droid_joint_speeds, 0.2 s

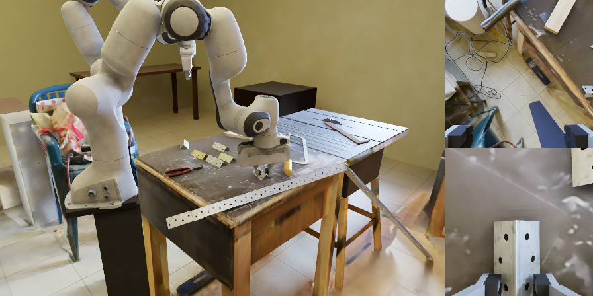R joints -28 35 21 -128 -33 158 -23, 525 -302 21, 0 0 -100, 100 -3 0, 26. L joints -2 -20 15 -147 7 128 68, 404 369 290, 0 0 -100, -28 -96 0, 77. Camera 42 -1251 521, 30 88 -36, 95 -32 0

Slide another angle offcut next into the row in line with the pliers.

[0.05, 0.08, -0.07, 0.03, -0.06, 0.07, 0.05, 0.64, 0.00, 0.00, 0.00, 0.00, 0.00, 0.00, 0.00, 0.00]
